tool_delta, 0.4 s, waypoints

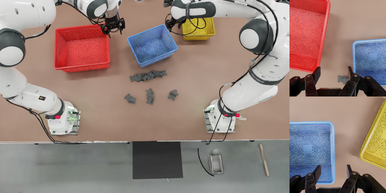R 201 930 767, -1 100 -2, 91 1 42, 62. L -181 869 675, 1 100 -2, 94 0 35, 66. Camera 1128, 0 95 30, 100 0 0

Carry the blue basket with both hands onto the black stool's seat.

R513494548498502501499 L449587576501502492495
